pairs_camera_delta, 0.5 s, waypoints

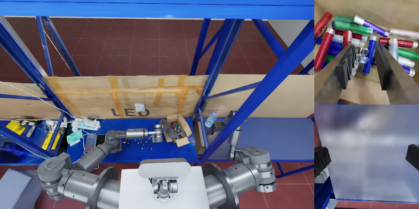R 517 244 1331, -3 59 81, 100 -4 6, 96. L 153 225 1371, 49 22 84, 51 71 -49, 24. Camera 1299, 1 -57 -82

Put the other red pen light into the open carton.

L: position x=-1 y=-34 z=-46 rotation rx=+0.2 ry=+0.2 rz=+0.5 grip=+1
